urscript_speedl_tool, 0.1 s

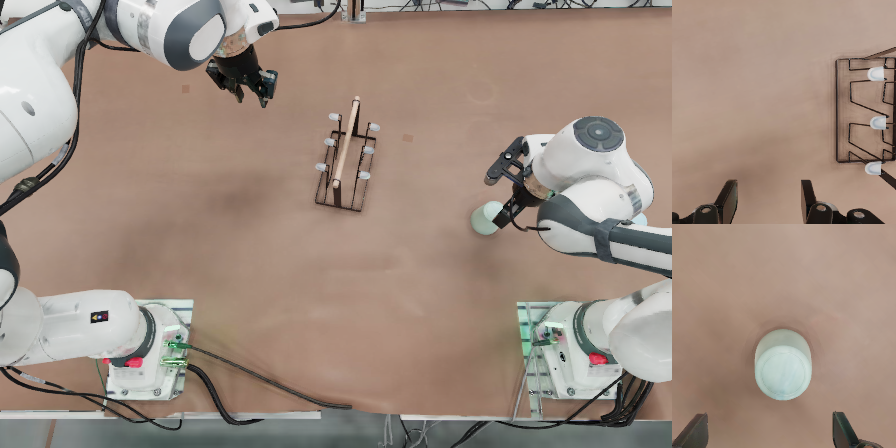R 381 899 314, 0 100 0, 68 0 73, 84. L -197 730 504, 0 100 -1, 98 0 -22, 46. Camera 1050, -3 95 30, 100 3 0

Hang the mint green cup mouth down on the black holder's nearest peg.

speedl(in_tool([0.051, 0.025, 0.106, -0.01, 0.03, 0.00]), a=5) # right
rq_move(2) # right
speedl(in_tool([0.000, 0.000, 0.000, 0.00, 0.00, 0.00]), a=5) # left
rq_move(116) # left
